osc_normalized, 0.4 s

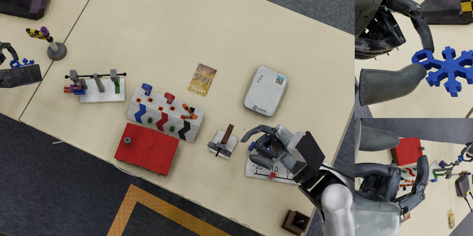R 392 -40 269, -77 64 -7, 60 75 27, 28, tips -50 147 34, -13 177 84, -19 121 31, -40 123 35, -59 115 34. L 365 582 91, 14 -20 -97, -87 -49 -2, 22, tips 45 -120 85, 40 -150 119, 16 -111 61, -1 -116 67, -23 -112 66. Camera 140 -5 1228, 25 13 -96, 47 -88 0

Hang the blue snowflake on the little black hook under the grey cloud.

[0.056, 0.038, -0.062, -0.064, 0.197, -0.173, 0.20, 0.000, 0.000, 0.000, 0.000, 0.000, 0.000, 0.000, 0.000, 0.000, 0.000, 0.000, 0.000, 0.000, 0.000, 0.000, 0.017, -0.134, 0.331, 0.053, -0.041, -0.084, 0.86, 0.000, 0.000, 0.000, 0.000, 0.000, 0.000, 0.000, 0.000, 0.000, 0.000, 0.000, 0.000, 0.000, 0.000, 0.000]
